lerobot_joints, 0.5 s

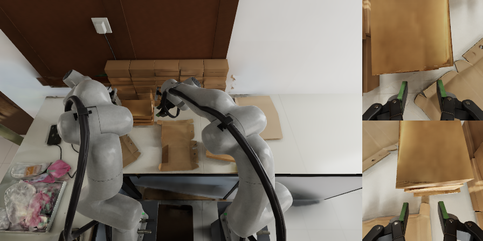R joints 29 31 1 -102 60 139 -104, 578 161 144, 0 66 -75, 100 1 0, 52. L joints -17 29 44 -106 -46 110 141, 582 423 154, 4 -41 -91, -100 -1 -4, 51. Camera -110 -6 1099, 55 2 -84, 1 -100 -2
{"right_j1.pos": 29.0, "right_j2.pos": 31.1, "right_j3.pos": 0.5, "right_j4.pos": -102.4, "right_j5.pos": 60.5, "right_j6.pos": 138.6, "right_j7.pos": -104.4, "right_grip.pos": 57, "left_j1.pos": -16.8, "left_j2.pos": 29.0, "left_j3.pos": 44.3, "left_j4.pos": -106.1, "left_j5.pos": -46.3, "left_j6.pos": 110.0, "left_j7.pos": 140.5, "left_grip.pos": 56}

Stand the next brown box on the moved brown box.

{"right_j1.pos": 29.4, "right_j2.pos": 38.4, "right_j3.pos": 1.8, "right_j4.pos": -94.5, "right_j5.pos": 60.1, "right_j6.pos": 139.5, "right_j7.pos": -105.2, "right_grip.pos": 57, "left_j1.pos": -18.1, "left_j2.pos": 30.0, "left_j3.pos": 42.8, "left_j4.pos": -107.9, "left_j5.pos": -48.1, "left_j6.pos": 114.6, "left_j7.pos": 139.9, "left_grip.pos": 56}
